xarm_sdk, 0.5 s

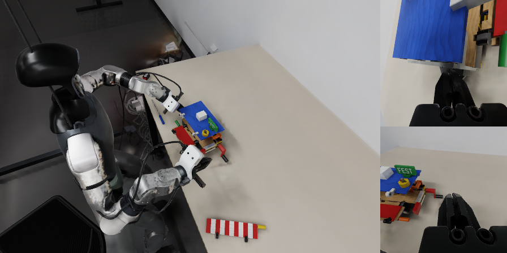R 327 -216 160, 93 22 -29, 23 -97 1, 0. L 376 88 67, 65 -40 -65, -75 -20 -63, 0. Camera 117 -545 792, 26 58 -77, 92 -40 0
right.set_servo_cartesian([327.2, -216.4, 159.8, 178.2, -73.4, 15.1])
right.set_gripper_position(0)
left.set_servo_cartesian([375.9, 87.6, 66.8, -136.1, -25.2, -97.5])
left.set_gripper_position(0)

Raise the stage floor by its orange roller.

right.set_servo_cartesian([327.3, -216.5, 160.0, 178.2, -73.4, 15.1])
left.set_servo_cartesian([377.5, 95.9, 66.4, -135.7, -24.2, -96.2])
